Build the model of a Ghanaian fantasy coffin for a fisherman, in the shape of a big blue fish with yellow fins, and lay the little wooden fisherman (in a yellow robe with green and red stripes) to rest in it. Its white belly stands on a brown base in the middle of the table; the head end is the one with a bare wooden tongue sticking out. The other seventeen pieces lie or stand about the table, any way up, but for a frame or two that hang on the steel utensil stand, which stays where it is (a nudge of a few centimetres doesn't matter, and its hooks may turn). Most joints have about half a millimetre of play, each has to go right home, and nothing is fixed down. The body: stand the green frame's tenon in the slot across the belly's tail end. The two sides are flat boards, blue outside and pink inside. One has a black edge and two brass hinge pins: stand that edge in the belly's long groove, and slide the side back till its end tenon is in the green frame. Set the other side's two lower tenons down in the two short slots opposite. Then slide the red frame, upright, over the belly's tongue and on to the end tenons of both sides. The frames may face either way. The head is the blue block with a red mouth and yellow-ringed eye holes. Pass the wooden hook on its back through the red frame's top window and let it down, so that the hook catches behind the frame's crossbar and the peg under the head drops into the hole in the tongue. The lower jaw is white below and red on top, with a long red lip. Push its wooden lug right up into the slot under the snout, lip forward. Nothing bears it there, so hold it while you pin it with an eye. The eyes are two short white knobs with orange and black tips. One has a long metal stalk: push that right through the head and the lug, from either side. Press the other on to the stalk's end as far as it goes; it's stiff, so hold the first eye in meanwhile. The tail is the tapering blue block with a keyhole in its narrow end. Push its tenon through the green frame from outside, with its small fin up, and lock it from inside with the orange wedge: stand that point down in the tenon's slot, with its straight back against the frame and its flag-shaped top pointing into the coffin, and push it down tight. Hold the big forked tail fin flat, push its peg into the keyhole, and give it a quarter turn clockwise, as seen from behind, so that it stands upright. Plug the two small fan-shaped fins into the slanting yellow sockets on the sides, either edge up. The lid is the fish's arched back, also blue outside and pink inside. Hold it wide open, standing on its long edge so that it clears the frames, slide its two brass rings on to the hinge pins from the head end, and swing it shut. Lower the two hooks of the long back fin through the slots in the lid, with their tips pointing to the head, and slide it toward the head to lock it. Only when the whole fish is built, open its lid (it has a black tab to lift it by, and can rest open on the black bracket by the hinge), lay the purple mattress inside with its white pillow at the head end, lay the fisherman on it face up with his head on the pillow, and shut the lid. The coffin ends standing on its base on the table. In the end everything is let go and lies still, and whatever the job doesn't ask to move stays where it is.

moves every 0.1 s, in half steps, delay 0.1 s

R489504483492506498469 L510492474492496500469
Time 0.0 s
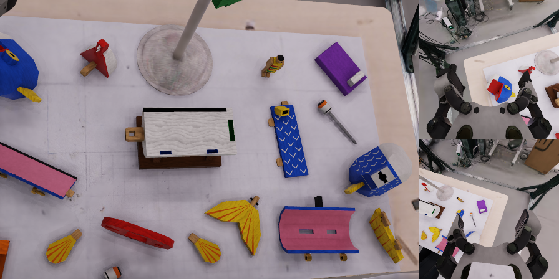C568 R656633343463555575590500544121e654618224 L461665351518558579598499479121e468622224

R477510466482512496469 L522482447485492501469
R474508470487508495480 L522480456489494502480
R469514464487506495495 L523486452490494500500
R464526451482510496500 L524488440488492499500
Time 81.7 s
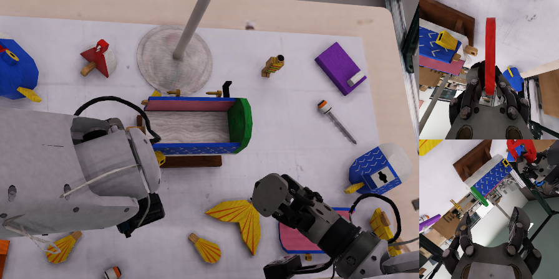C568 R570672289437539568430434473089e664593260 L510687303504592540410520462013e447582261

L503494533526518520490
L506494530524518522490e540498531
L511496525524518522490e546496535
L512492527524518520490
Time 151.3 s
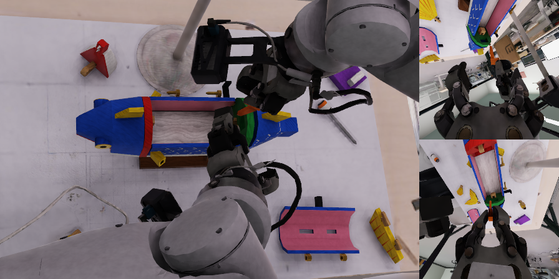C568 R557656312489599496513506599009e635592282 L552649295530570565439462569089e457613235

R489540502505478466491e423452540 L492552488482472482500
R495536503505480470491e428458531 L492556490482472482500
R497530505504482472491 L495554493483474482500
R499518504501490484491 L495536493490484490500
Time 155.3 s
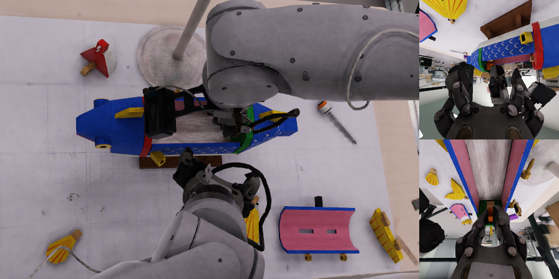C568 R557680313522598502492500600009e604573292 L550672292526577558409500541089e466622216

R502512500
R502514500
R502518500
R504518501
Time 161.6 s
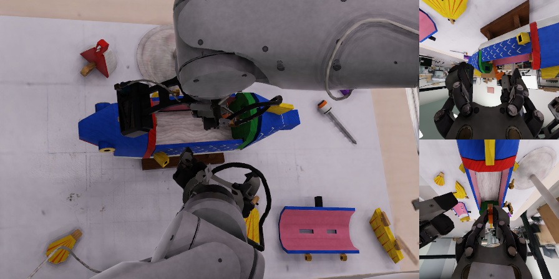C568 R547671312523597505484499599009e594566291 L550672292526577558409500541089e466622216

R480506496498496500492
R481506494498496500492
R481506494498494500492
R487512495
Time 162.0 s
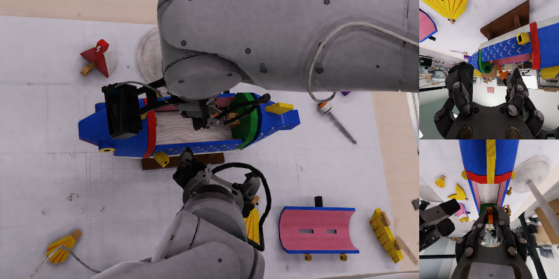C568 R543672312523597505481499598009e591567290 L550672292526577558409500541089e466622216

R493516496
R499522496
R501524496
R501524496
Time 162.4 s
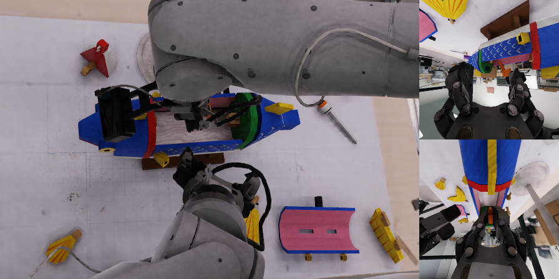C568 R541674312523597505480499598009e589569289 L550672292526577558409500541089e466622216

R500524498
R501524496
R501524496e505526497
R501522496e505526497
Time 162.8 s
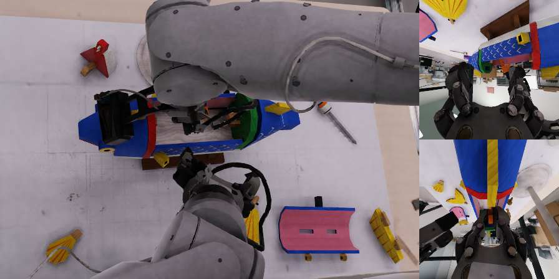C568 R541678312523597506480499598009e588572288 L550672292526577558409500541089e466622216

R501520494
R503516497
R501516496
R501518496
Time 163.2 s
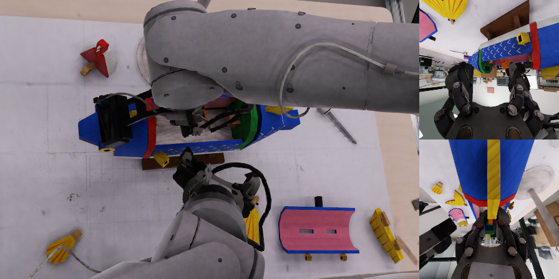C568 R541681312523597505480499598009e588575287 L550672292526577558409500541089e466622216

R501516496
R501512496
R501506496
R501504496
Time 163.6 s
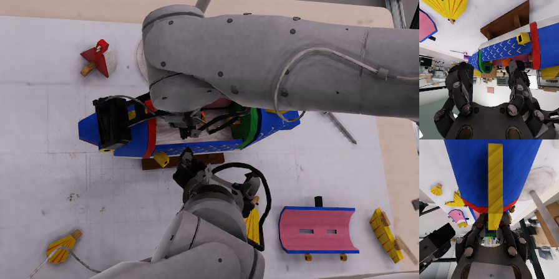C568 R541683312523597505481500598009e587577287 L550672292526577558409500541089e466622216

R500504498
R500504498
R501504496
R503504497
R503504497
R501504496
R501504496
R503504497
R503504497
R503504497
R502504498
R502504498
R502498500
R502490502
R502484500
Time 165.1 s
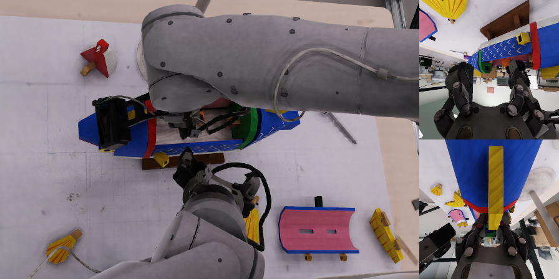C568 R541682312523597505480499598009e587576287 L550672292526577558409500541089e466622216

R502484498
R502484498
R504482499
R502482498
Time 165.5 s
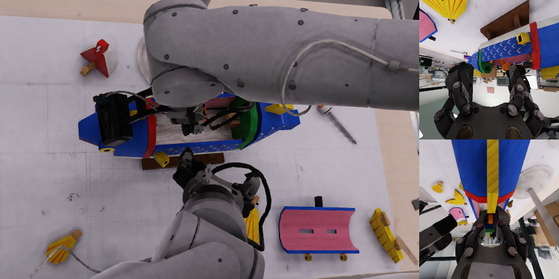C568 R541679312523597505480500598009e588574288 L550672292526577558409500541089e466622216

R502484498
R502484498
R502484498
R498484498
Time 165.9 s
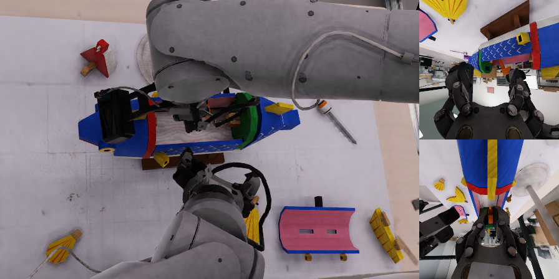C568 R541675312523597505480500598009e590571289 L550672292526577558409500541089e466622216

R495484497
R504490499500502500492
R515496499
R521500498
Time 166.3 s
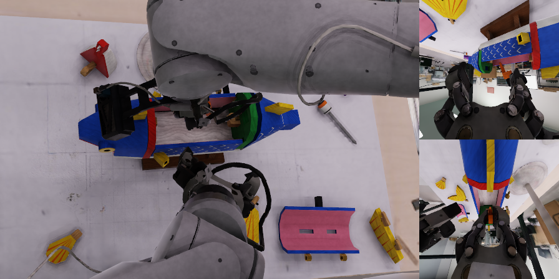C568 R541672312523597505481499598009e591569289 L550672292526577558409500541089e466622216

R520500500500502500492
R522502503
R522502503500502500492
R522500501
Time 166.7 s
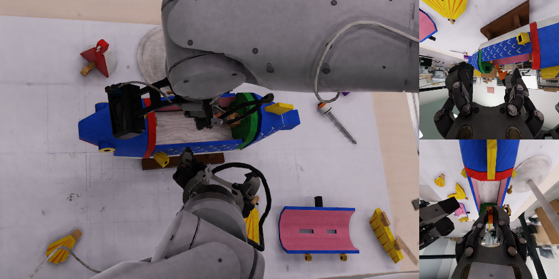C568 R544672312523597505482499598009e593568290 L550672292526577558409500541089e466622216

R522500501500502500492
R522502503
R524502503498502500492
R522500501
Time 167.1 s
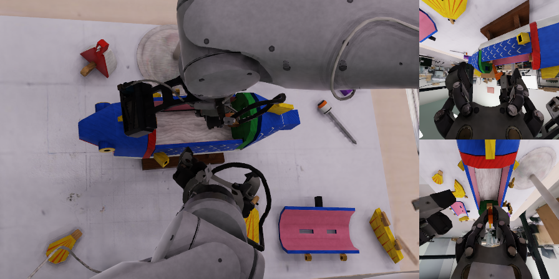C568 R549671313523597505483499599009e597567291 L550672292526577558409500541089e466622216

R522500501500502500492e511484505
R521502498e509482504
R524500501500502498492
R516502500
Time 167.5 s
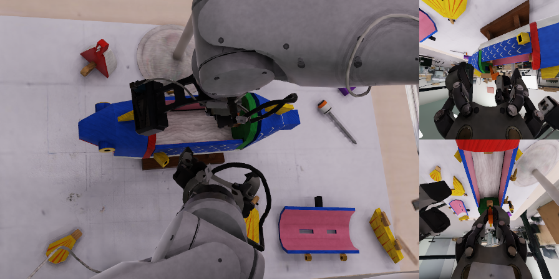C568 R552671313523597505484499599009e599564292 L550672292526577558409500541089e466622216

R514502501
R515502499498502500492
R516502500
R522502501
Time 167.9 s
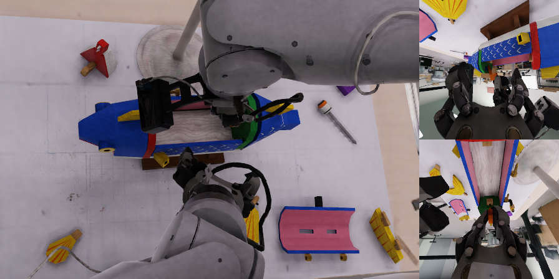C568 R554670314522597504485499599009e601563292 L550672292526577558409500541089e466622216

R524502501
R524502501500502498492
R520504502
R512506501
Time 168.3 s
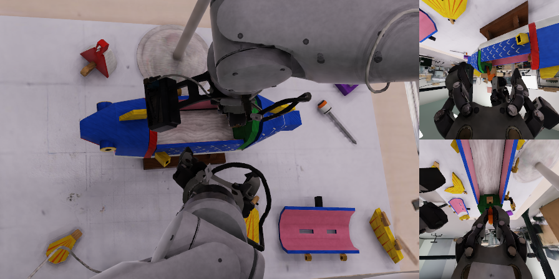C568 R556670314522598504486499599009e603562293 L550672292526577558409500541089e466622216

R513506499
R513506499
R510506500
R510506500
R511506498
R511506498
R511506498
R512506501
R512506501
R510506500
R510506500
R516510500
R520516500
R520518500
R519518496
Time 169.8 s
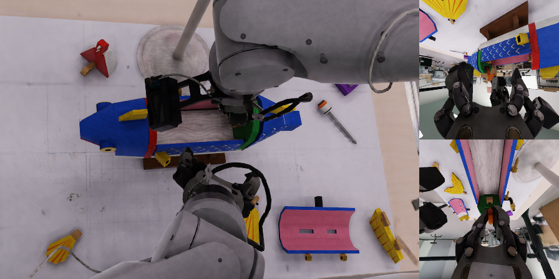C568 R556670314521598504486499599009e604562293 L550672292526577558409500541089e466622216

R519518496
R517518498
R519520498
R519518496
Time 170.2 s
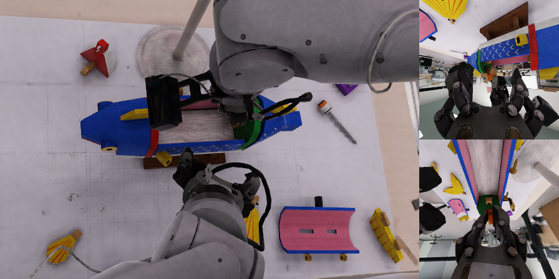C568 R556670315521598505486498599009e604563293 L550672292526577558409500541089e466622216

R518518494
R516516491
R514516491
R514516493
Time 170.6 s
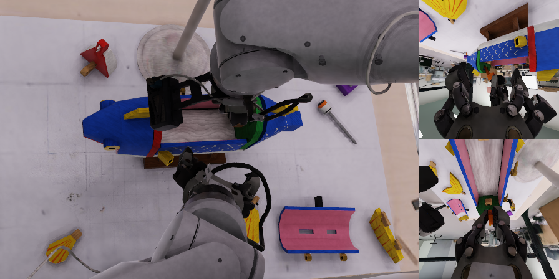C568 R557671315521598505486498599009e604563293 L550672292526577558409500541089e466622216

R513518495
R513518495
R513516495
R514516493
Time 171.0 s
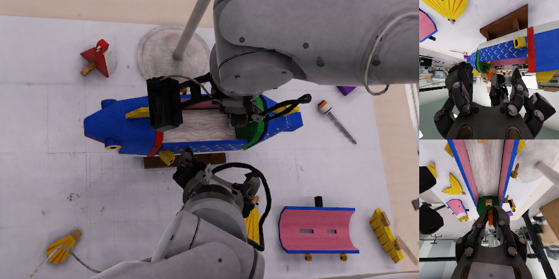C568 R557672315521598505487498599009e604564293 L550672292526577558409500541089e466622216

R512520492
R511522494
R511526494
R511528494
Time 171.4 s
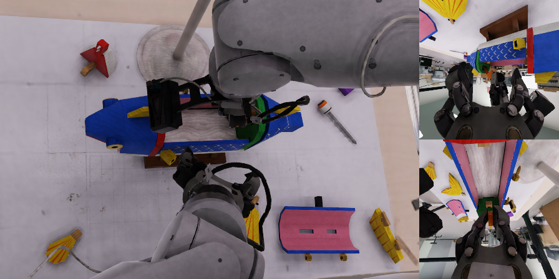C568 R557674315521598505487498599010e603565293 L550672292526577558409500541089e466622216

R511530494
R510528494
R510528494
R511526494
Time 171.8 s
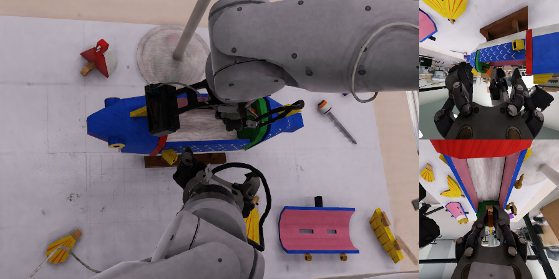C568 R557678315521598504487498599010e602568292 L550672292526577558409500541089e466622216

R513522497
R517522498
R519526498
R521524496499502494491
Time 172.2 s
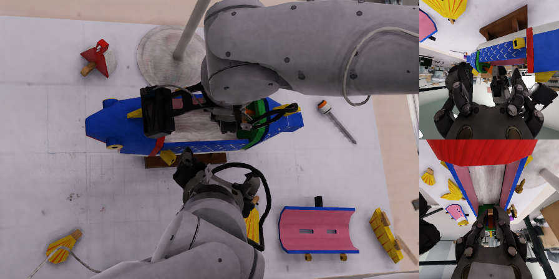C568 R556680314520598504487499599010e601569292 L550672292526577558409500541089e466622216

R519518496499502494491
R515510499
R513508499
R513508499
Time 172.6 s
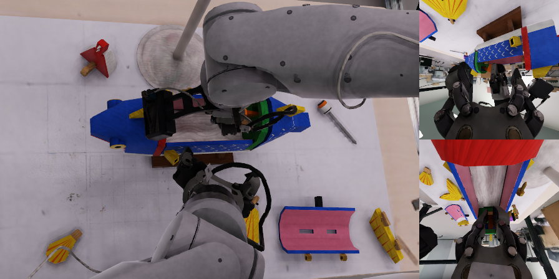C568 R557682314521598504487499599010e601571292 L550672292526577558409500541089e466622216

R513508499
R513508499
R513508499
R513508499
R513508499
R513508499
R513508499
R513508499
R513508499
R506502499500500498491
R502496500500500500491
R504490501
R504484501
R503480503
R503480503
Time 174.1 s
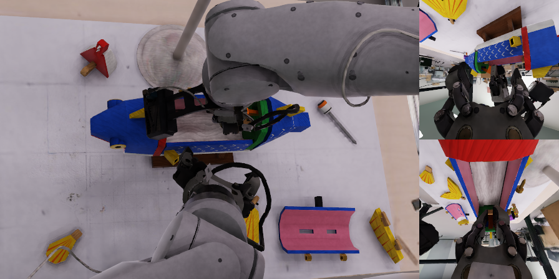C568 R557680314521598504487499599010e601569292 L550672292526577558409500541089e466622216

R503478503
R503476505
R501476504
R499476504
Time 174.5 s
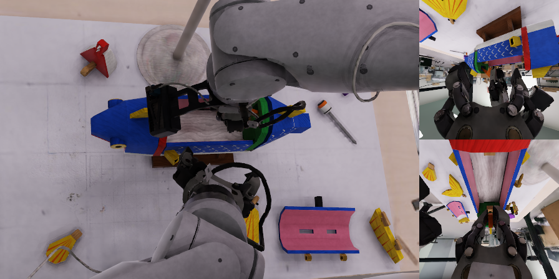C568 R557677314522598503487500599010e603567292 L550672292526577558409500541089e466622216

R497478503
R497478503
R503484503
R512488503502502500491
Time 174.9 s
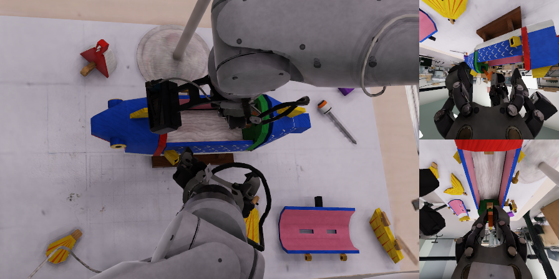C568 R557673314521598503487499599010e603564293 L550672292526577558409500541089e466622216

R518492502
R520494504500502498491
R518496504
R518496504
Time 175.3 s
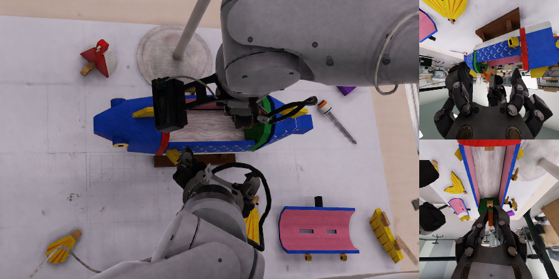C568 R558671314521598504488499599010e606563293 L550672292526577558409500541089e466622216

R522496503499502496491
R521498505
R518498504
R512500503
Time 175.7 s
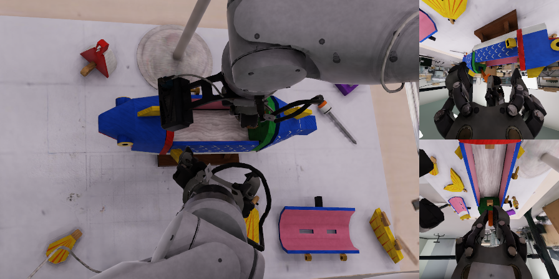C568 R561671314522598503489500599010e607562293 L550672292526577558409500541089e466622216

R510500502
R508500502
R508500502
R508500502
R508500502
R508500502
R507500504
R505502503
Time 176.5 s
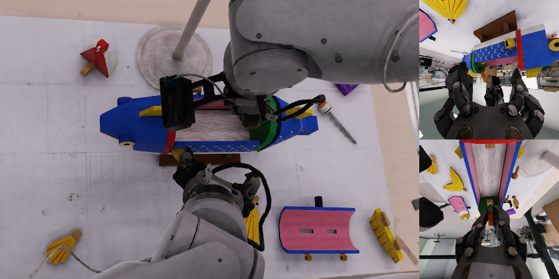C568 R561670314522597503489500599010e607562293 L550672292526577558409500541089e466622216

R504502501
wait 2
R510502502500502500491
R518504502
R522506503500504500491
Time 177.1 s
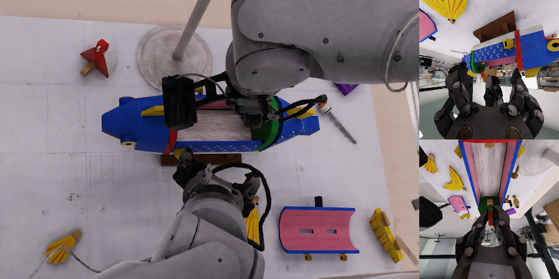C568 R563671314522597503490500599010e608562293 L550672292526577558409500541089e466622216

R520506502
R516506500502504500491
R515506499
R506506499
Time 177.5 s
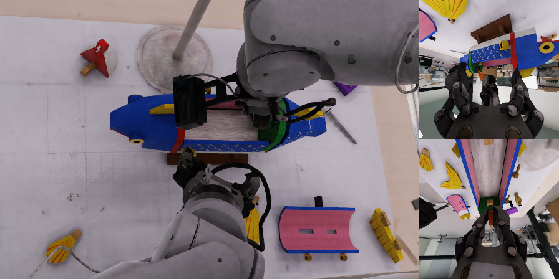C568 R566672314523597503492499600010e611562293 L550672292526577558409500541089e466622216

R500506500
R498504502
R500506502
R500506500
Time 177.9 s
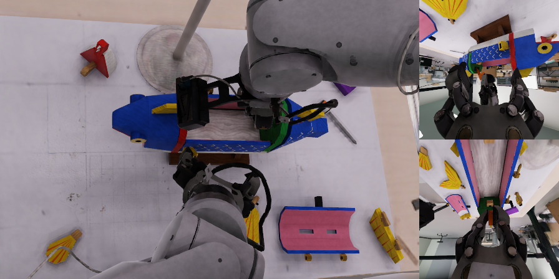C568 R567672315523597503492499600010e611562294 L550672292526577558409500541089e466622216

R500506500
R497504497
R495506497
R494506499
R496506501
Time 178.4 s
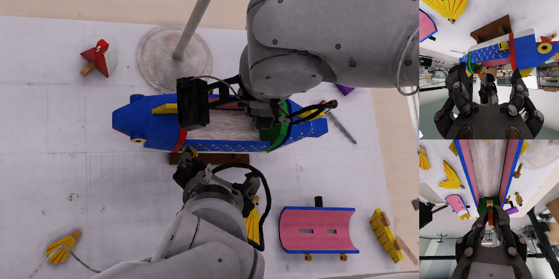C568 R567673315523597503492499600010e611562293 L550672292526577558409500541089e466622216

R496506499
R497506497
R497510497
R497514497
R497522497
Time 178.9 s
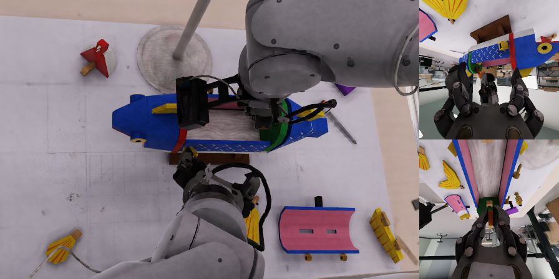C568 R567673315523597503492498600010e611563293 L550672292526577558409500541089e466622216

R497526495
R497528493
R498528491
R498526491
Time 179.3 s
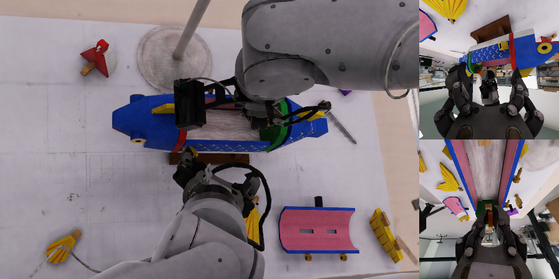C568 R567677316523597504492498600010e610565293 L550672292526577558409500541089e466622216

R498524491
R499522494
R501522494
R503522495
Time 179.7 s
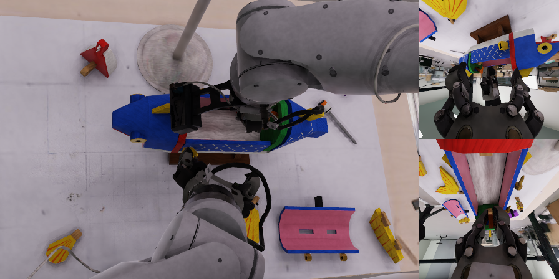C568 R566680315522597504492498600010e609567293 L550672292526577558409500541089e466622216

R503520495
R505514495
R505510495e504514499
R505508495e504514499
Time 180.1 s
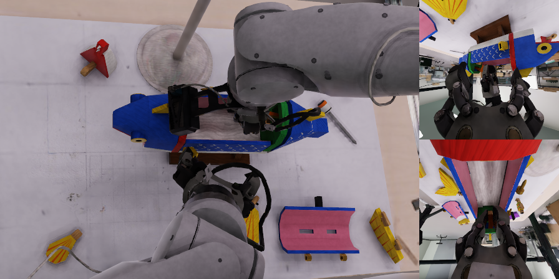C568 R566682315522597503492498600010e608569293 L550672292526577558409500541089e466622216

R503508495
R505508495
R505508495
R505508495
R505508495
R505508495
R505508495
R505508495
R505508495
R505508495
R502502498
R502496502500500500491
R502490500
R502484500
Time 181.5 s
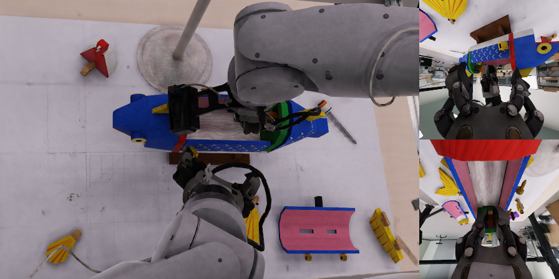C568 R566681315522597503492498600010e609569293 L550672292526577558409500541089e466622216

R500480500
R498480502
R498478502
R495476503
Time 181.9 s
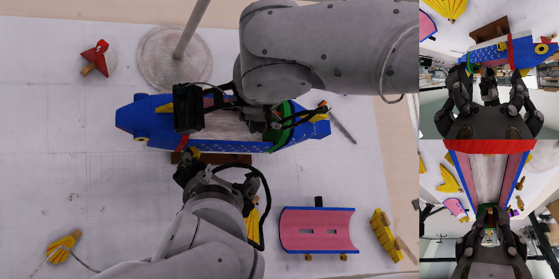C568 R567679315523597503492499600010e610567293 L550672292526577558409500541089e466622216

R493476503
R493476503
R491476504
R489476504
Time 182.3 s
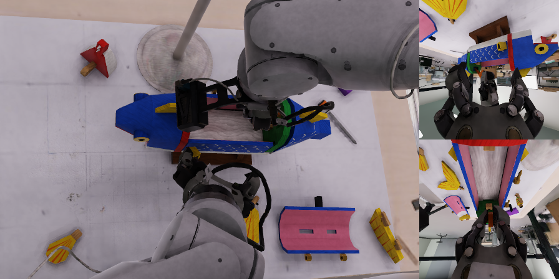C568 R568675315523597503492499600010e611565293 L550672292526577558409500541089e466622216

R493482503
R498486500500502502491
R506490499
R509492498500504502491
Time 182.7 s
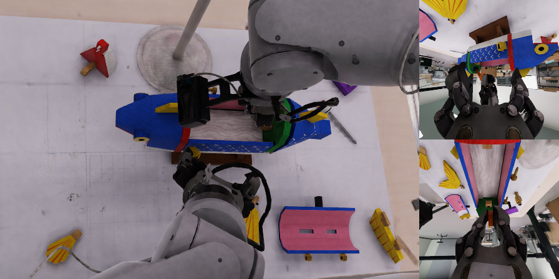C568 R568672315523597503493499600010e612563294 L550672292526577558409500541089e466622216

R509494498
R509496498498502500491
R511496498
R511496498498502500491
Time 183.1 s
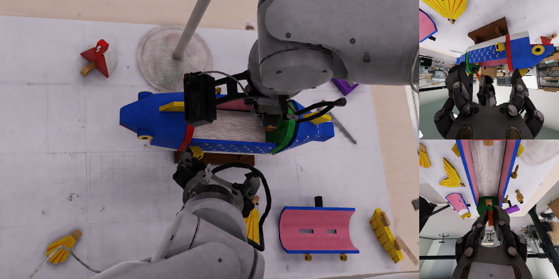C568 R569671315522597502494499600010e614562294 L550672292526577558409500541089e466622216

R506498499
hold
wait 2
R507502497500502500491
R515504497500504500491
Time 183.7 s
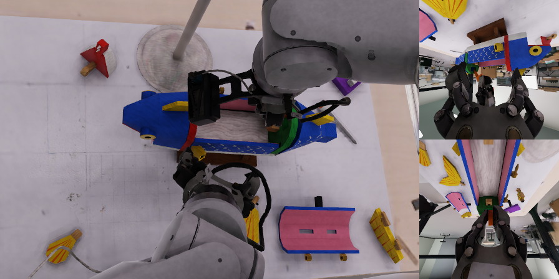C568 R571671315523597502496499600010e616561294 L550672292526577558409500541089e466622216

R519506498500506500491
R518506500
R516506500500504502491
R515506497
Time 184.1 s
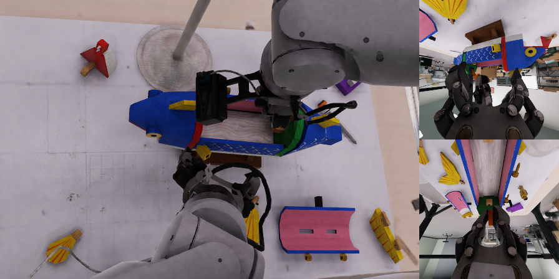C568 R574671315523597501498500600010e618561293 L550672292526577558409500541089e466622216

R508506500
R502506500
R498506502
R500506502
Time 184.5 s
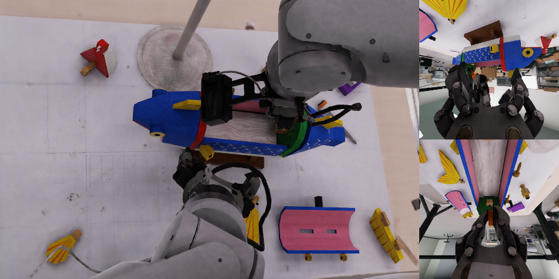C568 R576672314522597500500500600010e619561293 L550672292526577558409500541089e466622216

R498506500
R498506500
R496506499
R494506499
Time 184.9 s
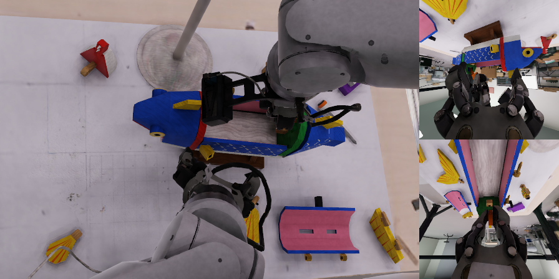C568 R576673314523597500500500600010e619562293 L550672292526577558409500541089e466622216

R494506499
R496506501
R496508501
R496508499
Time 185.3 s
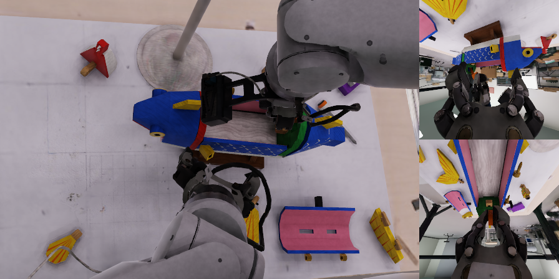C568 R576673315523597500500500600010e619562293 L550672292526577558409500541089e466622216

R497512497
R497514497
R497520497
R497526495
